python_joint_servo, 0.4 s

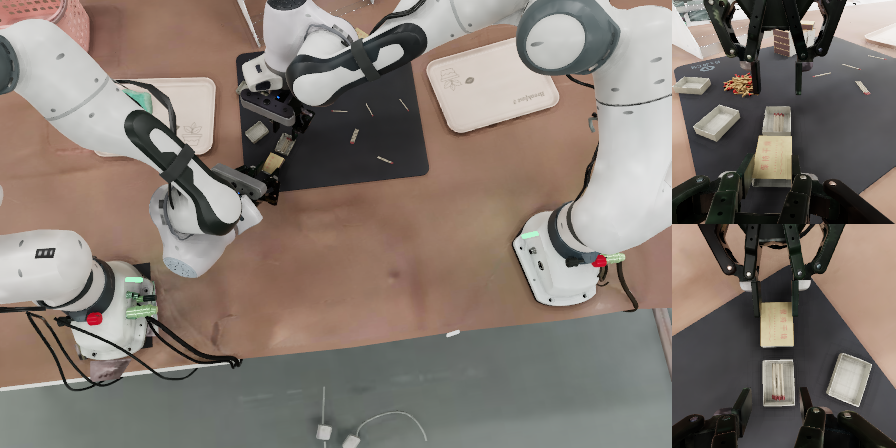R joints 23 50 40 -92 -18 131 -83, 333 83 60, -24 15 -96, 53 85 0, 48. L joints 1 41 -60 -161 148 102 -148, 250 135 32, 73 -46 -51, -53 -85 0, 37. Camera -163 3 1040, 25 -2 -97, -11 -99 -1
right.servo_j([0.407, 0.866, 0.703, -1.606, -0.308, 2.278, -1.456])
right.gripper.move(0.048)
left.servo_j([0.017, 0.709, -1.044, -2.805, 2.586, 1.780, -2.582])
left.gripper.move(0.037)

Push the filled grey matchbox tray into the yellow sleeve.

right.servo_j([0.419, 0.863, 0.685, -1.610, -0.327, 2.292, -1.446])
left.servo_j([-0.014, 0.738, -1.001, -2.792, 2.611, 1.758, -2.589])
